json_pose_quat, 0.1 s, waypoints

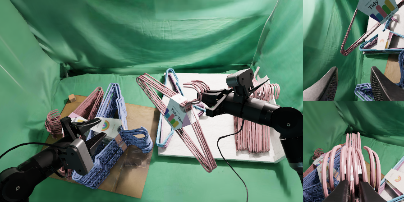R 332 -101 424, 57 74 -37, 63 -67 -38, 10. L 224 193 427, 72 -60 -35, -53 -15 -83, 40. Camera 2 3 910, 54 8 -84, 3 -100 -8
{"right": {"position": [0.332, -0.101, 0.424], "rotation": [0.348, -0.801, -0.204, -0.442], "gripper": 0.010}, "left": {"position": [0.224, 0.193, 0.427], "rotation": [0.114, -0.515, 0.642, -0.557], "gripper": 0.040}}

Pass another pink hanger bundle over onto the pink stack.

{"right": {"position": [0.271, -0.063, 0.464], "rotation": [0.452, -0.732, -0.269, -0.433], "gripper": 0.000}, "left": {"position": [0.205, 0.163, 0.442], "rotation": [0.102, -0.420, 0.714, -0.550]}}
